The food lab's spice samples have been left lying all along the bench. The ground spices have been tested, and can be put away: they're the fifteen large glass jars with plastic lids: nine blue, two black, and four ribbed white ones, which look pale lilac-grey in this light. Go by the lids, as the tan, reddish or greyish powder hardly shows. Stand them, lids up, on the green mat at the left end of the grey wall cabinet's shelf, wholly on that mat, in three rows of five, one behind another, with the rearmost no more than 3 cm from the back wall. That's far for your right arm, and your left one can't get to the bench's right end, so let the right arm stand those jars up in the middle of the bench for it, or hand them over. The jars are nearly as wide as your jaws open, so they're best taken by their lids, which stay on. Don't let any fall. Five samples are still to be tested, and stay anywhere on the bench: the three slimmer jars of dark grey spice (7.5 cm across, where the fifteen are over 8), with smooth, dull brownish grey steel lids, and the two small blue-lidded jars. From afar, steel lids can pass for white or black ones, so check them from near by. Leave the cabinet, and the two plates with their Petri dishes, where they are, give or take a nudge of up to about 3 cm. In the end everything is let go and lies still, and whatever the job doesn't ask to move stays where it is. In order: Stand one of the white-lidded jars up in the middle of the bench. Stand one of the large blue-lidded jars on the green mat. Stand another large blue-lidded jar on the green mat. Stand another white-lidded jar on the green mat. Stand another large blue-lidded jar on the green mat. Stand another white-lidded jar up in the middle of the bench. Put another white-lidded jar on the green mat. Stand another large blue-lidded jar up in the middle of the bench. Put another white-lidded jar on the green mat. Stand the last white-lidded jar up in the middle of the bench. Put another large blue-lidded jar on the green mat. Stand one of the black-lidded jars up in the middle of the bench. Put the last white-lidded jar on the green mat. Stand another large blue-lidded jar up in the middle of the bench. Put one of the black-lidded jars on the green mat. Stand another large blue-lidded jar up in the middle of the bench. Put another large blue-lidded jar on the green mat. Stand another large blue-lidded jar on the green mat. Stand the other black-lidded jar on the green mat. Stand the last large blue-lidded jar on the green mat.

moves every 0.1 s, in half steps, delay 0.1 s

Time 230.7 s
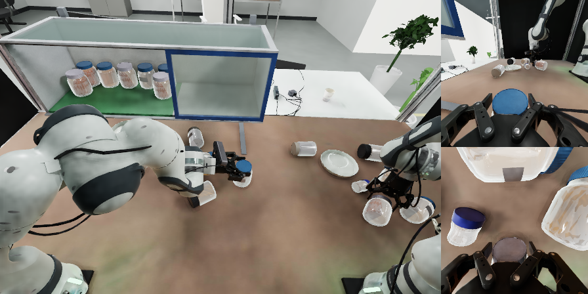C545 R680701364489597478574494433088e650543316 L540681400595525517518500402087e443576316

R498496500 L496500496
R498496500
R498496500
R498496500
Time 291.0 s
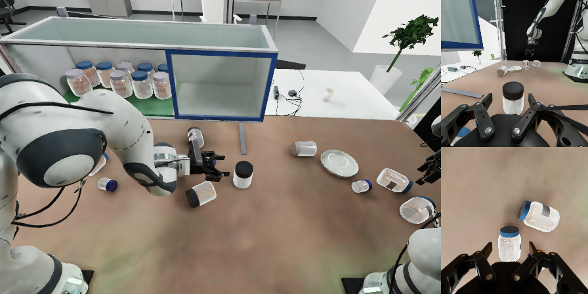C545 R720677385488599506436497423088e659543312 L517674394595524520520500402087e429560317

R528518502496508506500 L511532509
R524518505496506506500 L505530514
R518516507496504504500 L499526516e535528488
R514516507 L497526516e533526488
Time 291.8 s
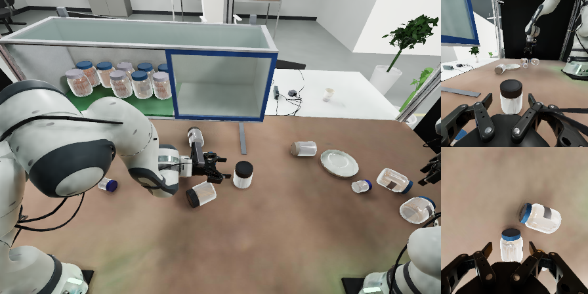C545 R723678384486599505434495425088e660544314 L518677394595526518519500402087e433563315

R510510503 L501508510
R506506502 L500502506
L498496502
L498494500
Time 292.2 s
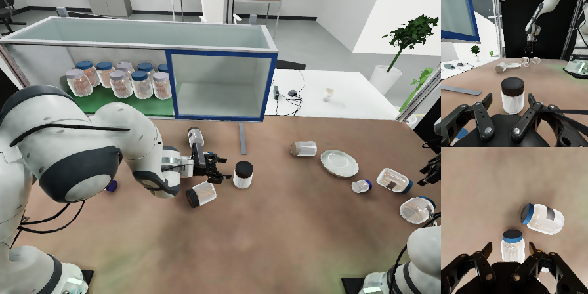C545 R724680385486599504434493425088e661545317 L519679395595526519520500402087e435565315

R498494498 L498494498
R496494498 L498494498
R496496498 L498494498
R496496498 L498494498
R496496498 L498496498
R496496498 L498496498
R496496498 L498496498
R496496498 L498496498
R496496498 L498496498
R496496498 L498496498
R496496498 L498496498
R496496498 L498496496
R496498498 L498498496
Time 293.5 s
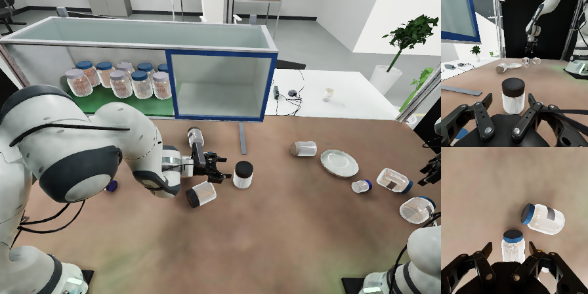C545 R724680385486599504434494425088e661545317 L519678395595526519520500402087e435565315

R496500496 L496500496
R498500496 L496500496
hold
hold
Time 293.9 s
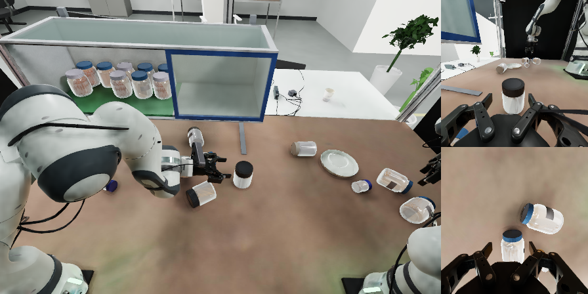C545 R724680385485599504434494425088e661545316 L518678395595526519520500402087e434564315

hold
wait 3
R498526502 L526508503
R494552502 L552514507
R492578504 L571518512
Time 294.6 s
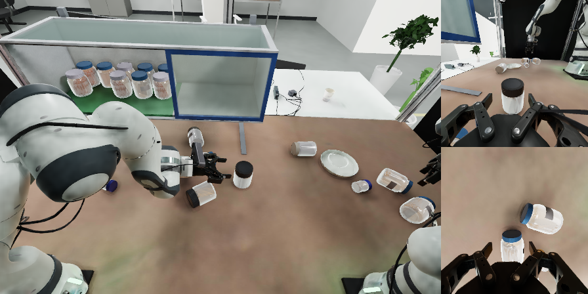C545 R723681385485599505434494425088e661545317 L520678394595525519520499402087e434564315

R494594506 L579526520
R500586506 L563534525
R504582508 L555542525
R507572510 L547544525
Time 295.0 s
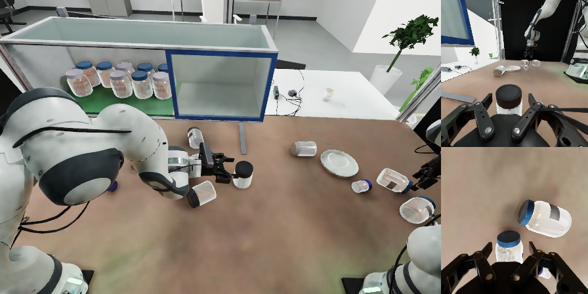C545 R720690384485599505434494425088e662548320 L528677394595524519520500402087e436566314

R509560512 L541542524
R509554512 L541538524e540552498
R511548511 L539536522e538550498
R511540513 L535534520
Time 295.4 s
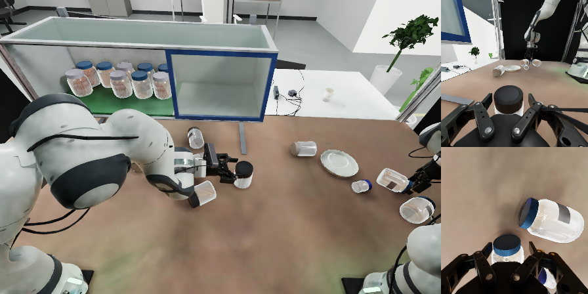C545 R720696384485599505434493425088e663550324 L532678395595524519520499402087e439569315

R511534513 L533534518
R513530513 L531534520
R513528513 L531534520
R513528513 L531534518
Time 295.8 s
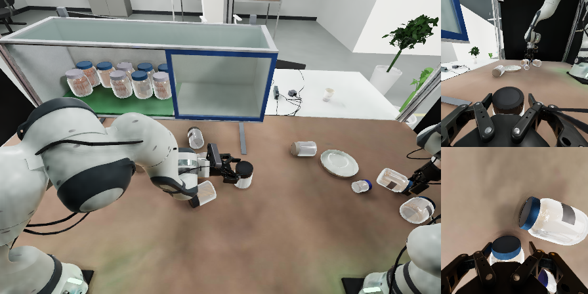C545 R719698384485599505434494425088e664551325 L535679396595524519520499402087e440571315

R513528513 L533536518
R513528513 L527534517
R513526511 L523532515
R513526511 L519532513
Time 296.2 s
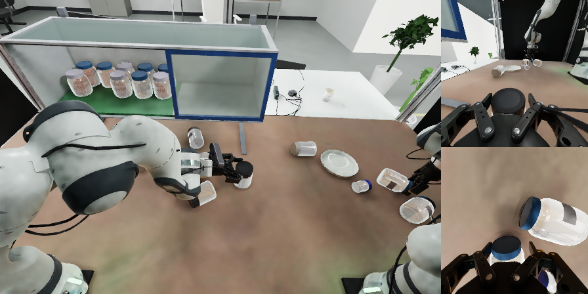C545 R720698384485599505434494425088e664552326 L537680397595524519520500402087e441573315

R511524511 L515530513
R511518509 L515530511
R506508508 L513528509
R504500504 L510522507
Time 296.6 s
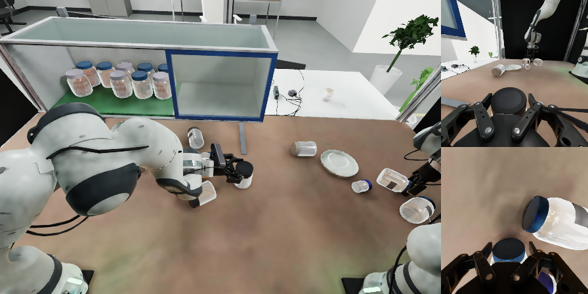C545 R721702386486599504434493425088e665553328 L539682398595525519520499402087e443575315

R500494500 L504512506
R498492498 L500502506
R496492496 L496494504
R494492498 L496492500
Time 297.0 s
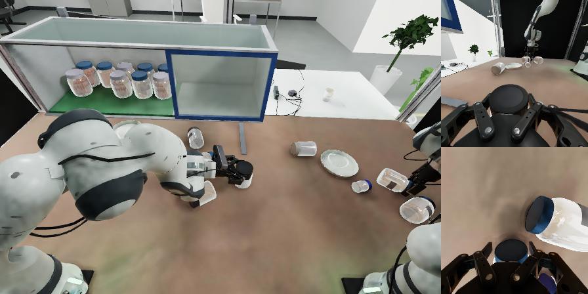C545 R722702386486599504434494425088e666554329 L540685399595526519520500402087e444578315

R494492498 L496492498
R494492498 L496494496
R494492498 L498494496
R494492498 L496494496
R494492496 L496494496
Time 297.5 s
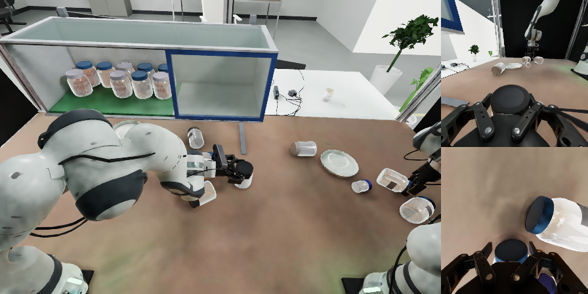C545 R722702386486599504434494425088e665554329 L540684399595526519520500402087e444578315

R494494496 L496494496
R494498494 L496494496
R494500494 L496494496
R496500494 L496496494
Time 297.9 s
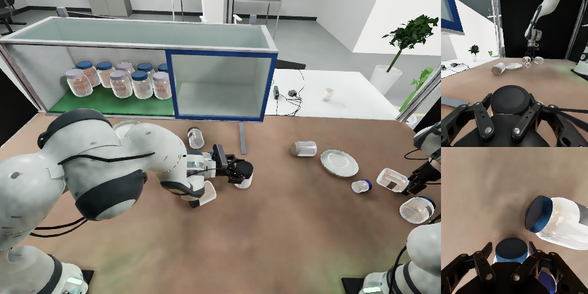C545 R721701386486599505434494425088e665553328 L540684399595526519520500402087e444577315

R498500496 L496498494
L496500494
L498502496
hold
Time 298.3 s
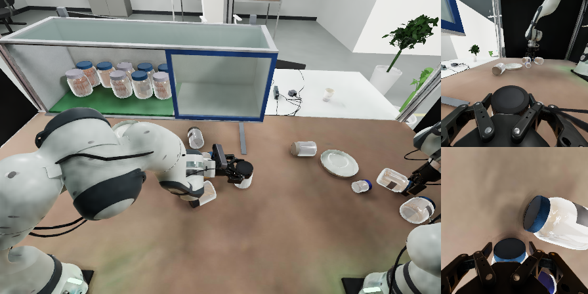C545 R721701386486599505434494425088e665553328 L539684399594526520521500402087e444577314

hold
hold
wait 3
R502500500500500500474 L502500502502502500474
R502500500500500500474 L500500502502502500474
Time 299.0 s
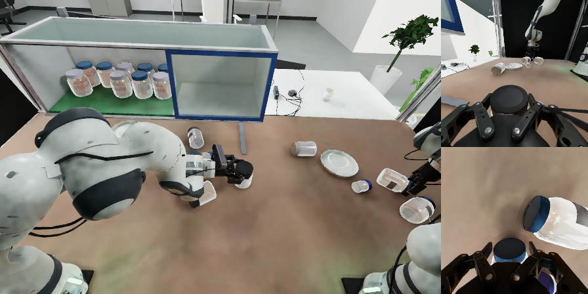C545 R721701386486599504434494425086e665553328 L539684398594526520520499402087e444577314

R502500500500500500476 L500500502502502500475
R502500500500500500493 L502500502502502500482
R502502500500500500493 L502500502502502500482
R502502500500500500493 L502500502502502500482
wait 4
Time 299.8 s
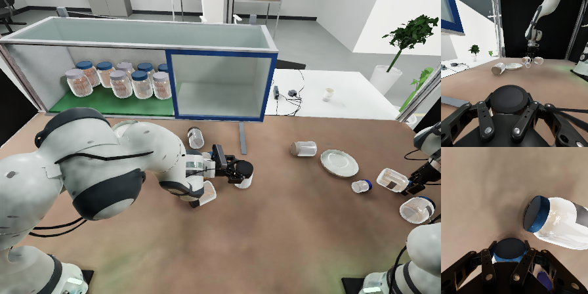C545 R721701386486599505434494425070e665553328 L539684398594526519520500402080e444577314

R500502500500500500487
hold
hold
hold
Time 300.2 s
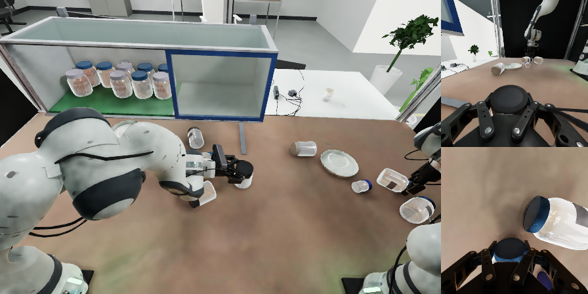C545 R721701385486599505434494425070e665553328 L539684398595526519520500402080e444577314

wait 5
R500496502498500496490 L500490500
R498492504496500494490 L500480500
R496482506489498489490 L490460503498498498490
R496472506485498481490 L480440505496498498490
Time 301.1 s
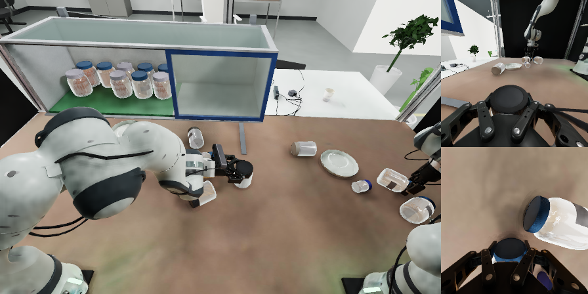C545 R721701386486599504434494425070e664553328 L539684398595527519519501402080e443576315

R493460510478500473490 L462420508492494498490
R491452513474500469490 L442404509488492497490
R491456511478502473490 L440412503486490499490
R490456509481502475490 L428414500484490499490
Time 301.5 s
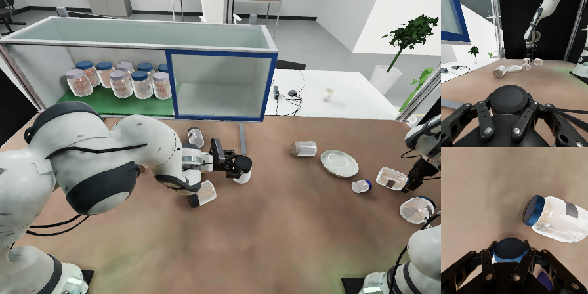C545 R719697388498600493435493424070e659552329 L535675402595526519520500402080e440571315

R494454506478502473490 L420418496482488499490
R498448506478502471490 L414418497480488499490
R497446512476500469490 L408418499480486499490
R497444518478500469490 L406416499480486497490
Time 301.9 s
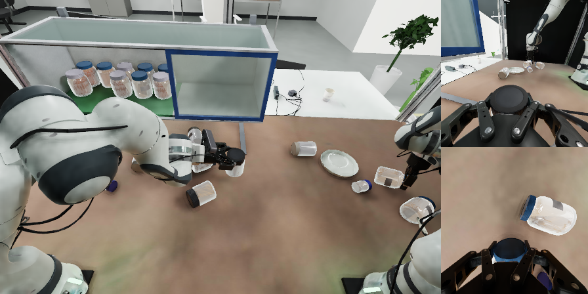C545 R717693388509598482435492424070e653551330 L526666404594527521523495403080e433562314

R497442520478500469490 L406416497480484497490
R505452518485502475490 L429436490484488497490
R503450520486500473490 L429436488484488497490
R503448524484498469490 L425436490484486497490
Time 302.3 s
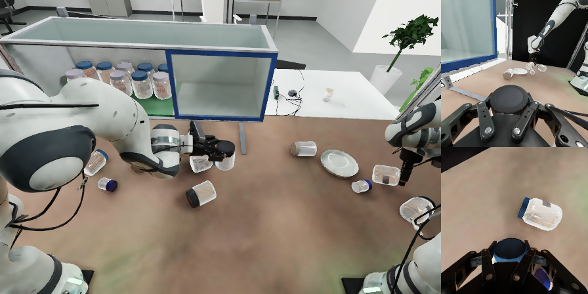C545 R714688389520594472435491424070e647551330 L514657407593528525528490405080e423554313

R497442526482496465490 L416430495484484499490
R499450526486498471490 L433440492486486497490
R484436539488494467490 L417426491486484497490
R475420547486488461490 L401416491484482497490
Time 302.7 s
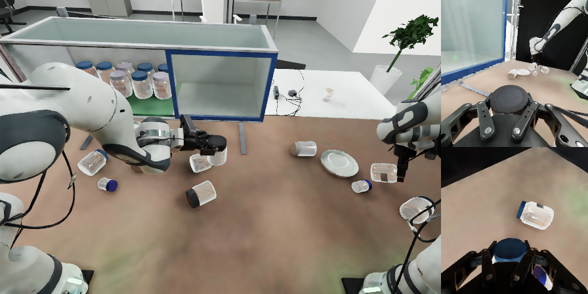C545 R710683391529590466437491423070e643551330 L506651409591530529533487407080e415548311

R449402559490482459490e433492484 L382406495482478497490
R424390570496476458490e432484470 L369392493482474495490
R417398563500476462490 L379396487484476493490
R418410547502476468490 L393406478483480491490
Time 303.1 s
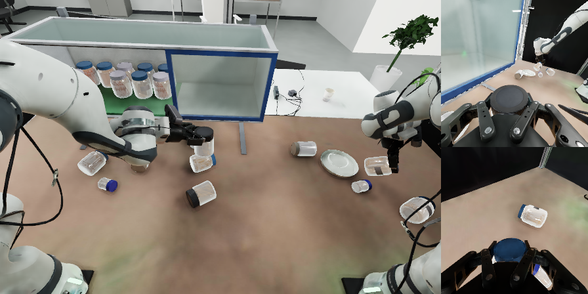C545 R699673399547581465445496417070e635550329 L489641413586533538544485412080e400542308

R426422534504478472490 L406420475483482491490
R455438523507484480490 L433442476485488491490
R453446515507484480490 L437446479488488493490
R445452511507482480490 L433448484488486493490
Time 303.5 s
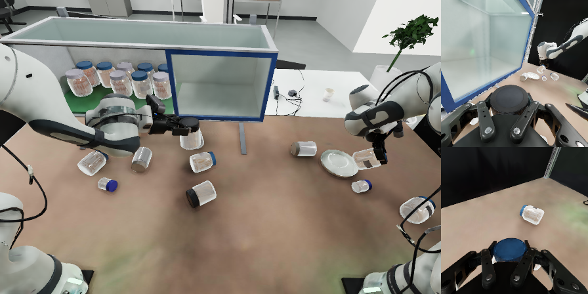C545 R687666403557576470454499411070e629548325 L477632413584533543550482415080e384537304

R426454510507480480490 L425444488488484493490
R434460508507482482490 L437448485490486493490e412496465
R428462508507482482490 L435444486489486491490e410498459
R428464506507480482490 L431444486489484491490
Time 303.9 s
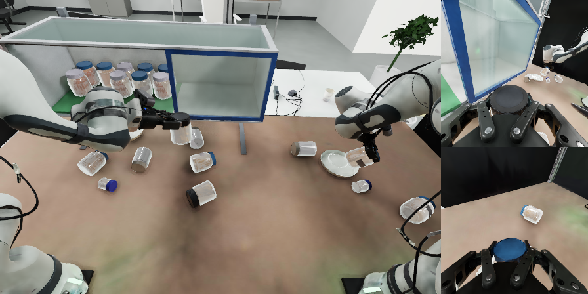C545 R676664404564572475463501407070e627547322 L468626415581535548556480420080e374537301

R420464506507478482490 L423442488490482493490
R436466508509482483490 L439450485492486492490
R432466506509480483490 L437448485491486490490
R430466506509478481490 L433450488491484490490
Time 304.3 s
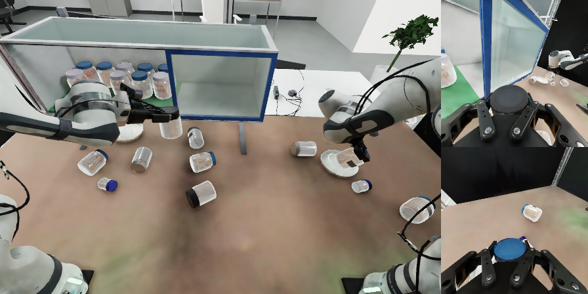C545 R664663404570568481472502404070e623546319 L458620418577535554563479425080e367537297

R420466506509476481490 L425450490492482492490
R434466506511482483490 L441456487494486492490
R430466508511480483490 L439456489495484490490
R430466510511478483490 L435458492495484490490
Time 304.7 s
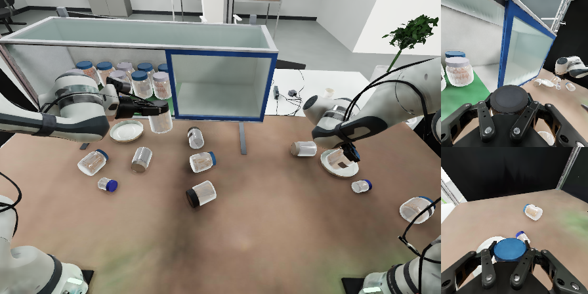C545 R652663404576564488482503402070e620546317 L447615420572535560569479430080e360538294

R420466510511476481490 L426458496496480492490
R436468510511480485490 L442464493496484492490e462510456
R432468510513480483490 L440464495499482490490e470508456
R429468512513478483490 L436466500499480490490
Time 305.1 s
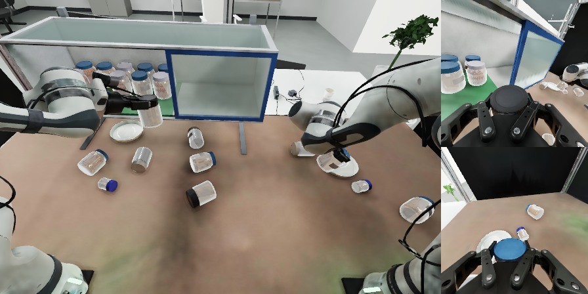C545 R641662403579561496493503400070e617547315 L437611424567534566574479436080e357538290

R419468514513474481490 L426468504500476492490
R433470516513478483490 L442472499500480492490
R429470516513478483490 L440470505504478494490
R425470520515478481490 L438470509506476494490
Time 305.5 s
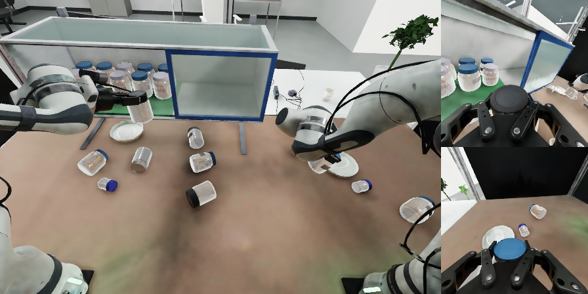C545 R629661402582557505504504400070e613547313 L426610427560533573580480443080e357538287

R415472523515476479490 L429472518508472494490
R429474526515480481490 L443474515506478494490
R421476528515478481490 L441476523506478496490
R418476531517476481490 L442478529506476496490e527494488
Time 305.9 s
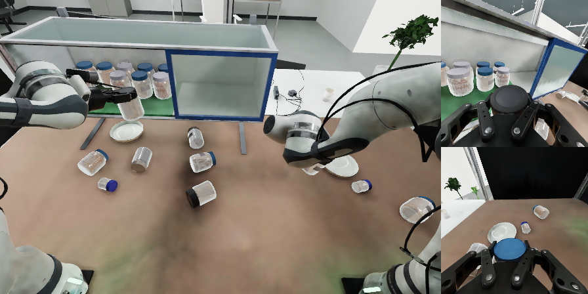C545 R618660401583554514514504401070e610547311 L415608430551530580586482452080e358538284

R408476531517474479490 L436478538508474496490e538492494
R422476530517478481490 L452484535506478496490
R417478529517478481490 L450494543504480498490
R412478531517476481490 L447498549504480500490
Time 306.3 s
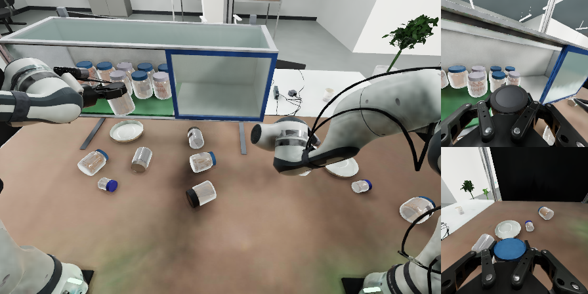C545 R605659401584549525527503404070e604550310 L404606435541527587591485461080e362537283

R401480529517474481490 L439498555504478500490
R417480529517478483490 L453496549504480500490
R413480527517476483490 L451498553504480500490e546492534
R409480527517474483490 L451498555504480500490e550492537
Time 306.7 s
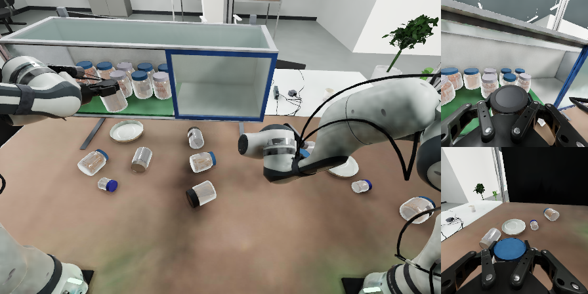C545 R595660401583545533536503407070e600552309 L396606440534526591594488468080e365536286

R399480528517472483490 L443500561504480500490
R413480525517478485490 L455502553502482500490
R409482525517476483490 L453504557502484500490
R403482525517474483490 L451504559502484500490
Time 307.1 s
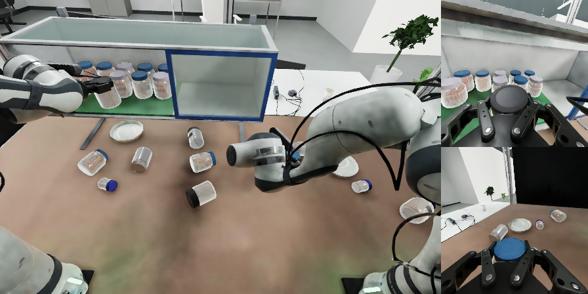C545 R584660401581540543546503411070e595555307 L387606447526525593597491475080e370536290

R393484526515470481490 L444504565502482500490
R409484523515474483490 L453502557502484500490
R405484521515474483490 L451504561500484500490
R401484521515472483490 L449506565500484500490
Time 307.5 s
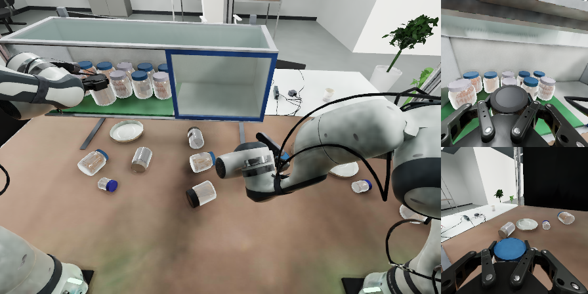C545 R572661401577535553556503417070e589559306 L379608454520525595598494481080e373536297

R391486522515470483490 L444506571500484502490
R407484521515474485490 L453506561502486500490
R405488519515474485490 L453508565502486500490
R399492520515472485490 L454510569500486500490
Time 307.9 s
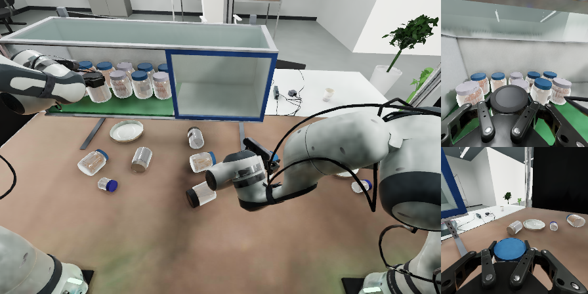C545 R560663401572531562565501424070e585563304 L371609462514526596599497486080e375537305

R389496518517470483490 L450508577500484500490
R405494517515474487490 L462506566502486498490
R411502517515476487490e460550496 L466508568500486498490
R421506516515478489490 L472510568500488496490
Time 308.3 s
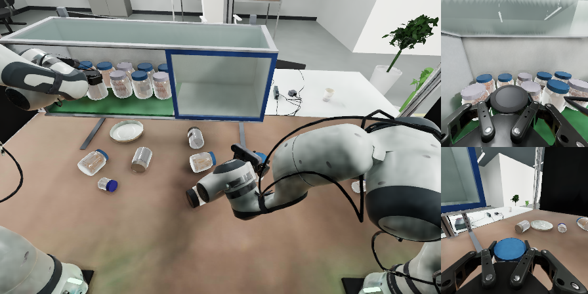C545 R549665401566527570573499431070e580568303 L364611470509526596600501490080e378540313

R427506518515480489490 L474508566500488496490
R435506518516484491490 L475508561500488494490
R445498519516486493490 L481506549500490494490
R453498519514488493490 L488504543500490492490
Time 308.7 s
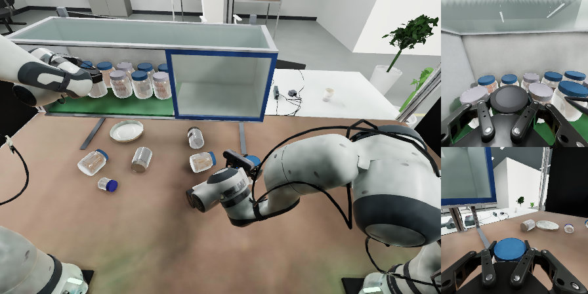C545 R543670401563524574577498436070e576573303 L360613479506526596600504493080e380543321

R459496516514490495490 L494500536500492492490
R461496516514490495490 L496498532500492492490
R463496514514490495490 L498498528499492490490
R465496514514490495490 L497500526499492490490
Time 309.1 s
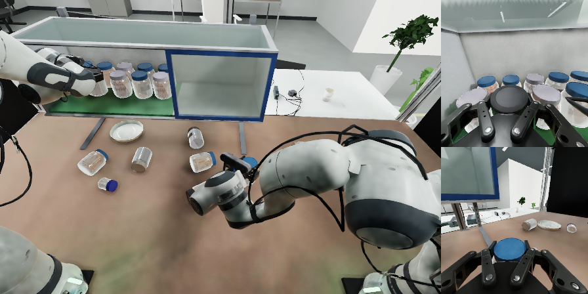C545 R541672401562523575577498437070e575576303 L359614482506526597600504493080e381544325

R465496514514490497490 L497502526500492492490
R465496514514490497490 L497502526500492492490
R465490514514490497490 L497500520500492492490
R467486514514490497490 L499498516499492490490
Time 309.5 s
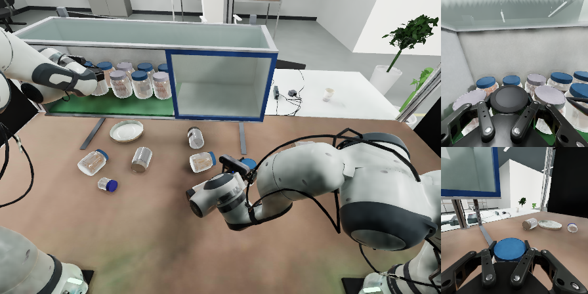C545 R540674401562522575578497437070e574577304 L359615485505526597600504494080e381546327

R469484514514490499490 L499496510499492490490
R471482514514492499490 L500494508499494490490
R471480514514492499490 L500494506499494490490
R471480512514492499490 L500494506499494490490
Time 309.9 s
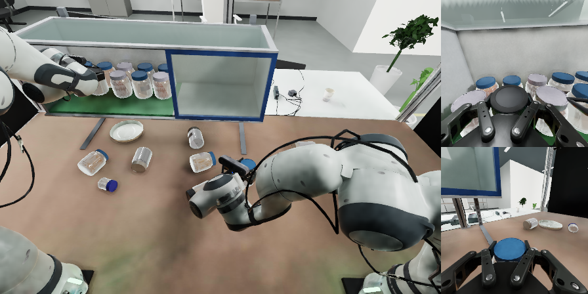C545 R539674402561521576579497438070e573578304 L359615485505525597600503494080e382546328

R476484509512494499490 L500496504500494492490
R484490503510496499490 L502498504500496496490
R492494502506498500490
L504502500
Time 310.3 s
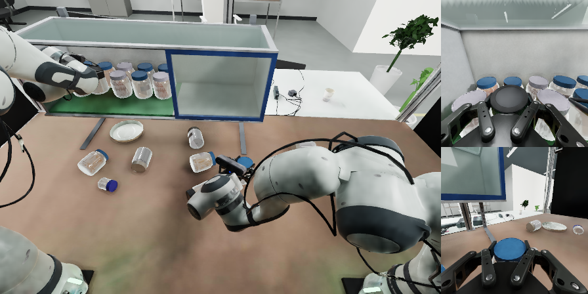C545 R536673402559518579580499440070e573579303 L358614486503525597600500496080e382546329

R502496504 L504502500
R504496504 L504500498
R504498502
hold
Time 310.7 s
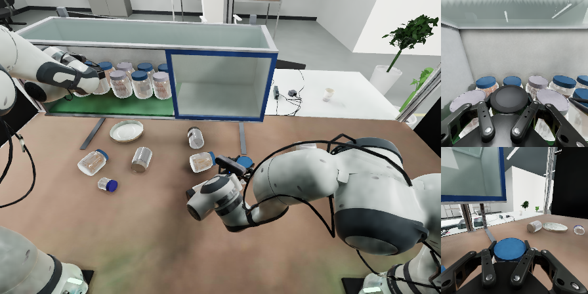C545 R536672403559517579580500440070e572580303 L359614486503525597600500496080e382547329

hold
hold
R500504496 L500502508
R500506496 L501506518
R500516496500500500490 L501514522
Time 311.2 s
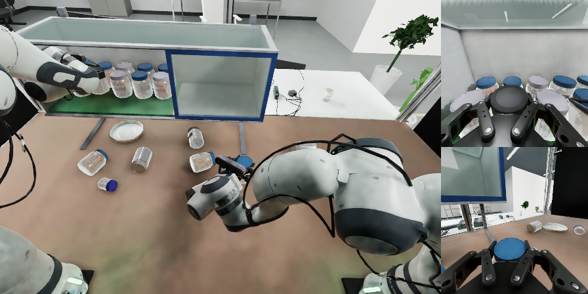C545 R536672403559517579580500440070e572580303 L359614486503525597600500496080e382547329

R500524498 L501522522
R502524498 L501522518
R500528498 L499522514
R498526500 L499518510
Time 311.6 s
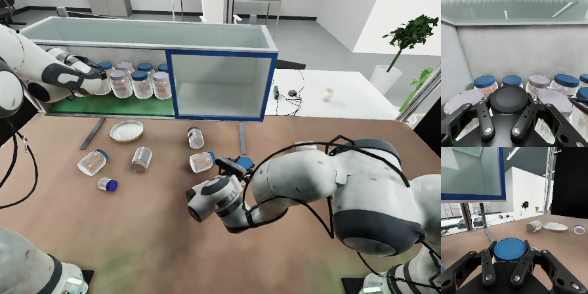C545 R537674403559516579580500440070e572581303 L359617488503526596600501497080e383548332

R496526500 L498516506e517508511
R494524500 L498512506e519508509
R494526500 L502512506
R494528500 L506516504
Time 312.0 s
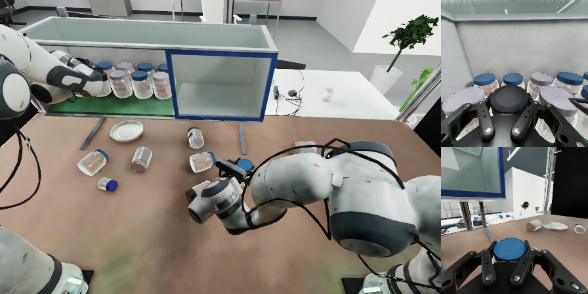C545 R537677403559515579580500440070e571583303 L359619489502527596600501498080e385549333

R496524500 L504514502
R496520500 L500510502
R496516500 L498504500
R496512500
